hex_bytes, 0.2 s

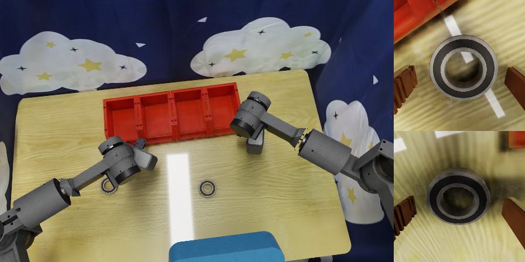R 188 1020 332, 13 99 -2, 12 1 99, 68. L -181 1023 271, 7 99 15, 92 0 -40, 68. Camera 1051, 0 94 34, 100 0 0

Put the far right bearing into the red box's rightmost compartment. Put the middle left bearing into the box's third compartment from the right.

7FA80182B8008008000007FF809822800800800000
